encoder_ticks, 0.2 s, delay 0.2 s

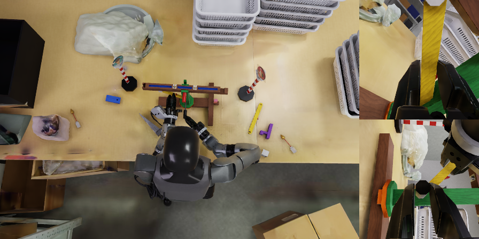R joints -47 -48 93 -21 -41 38 -31, 239 9 96, 64 77 -4, 0 5 100, 15. L joints -4 2 -25 -26 -38 -7 28, 315 79 155, 100 2 0, 1 -68 74, 18. Camera -48 9 1340, 21 2 -98, 10 -100 0
1515,1498,3105,1806,1577,2484,1699,15,2000,2071,1765,1751,1617,1964,2364,18

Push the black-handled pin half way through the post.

1512,1498,3098,1813,1586,2476,1694,0,2000,2071,1765,1751,1617,1964,2364,0
